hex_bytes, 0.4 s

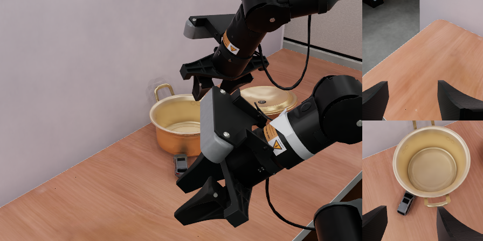R 48 434 806, -32 87 38, 88 13 45, 53. L 0 414 482, -78 62 2, 3 0 100, 55. Camera 615, -1 53 85, 100 2 0

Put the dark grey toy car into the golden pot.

65669599F747826A70750800800800800800800738
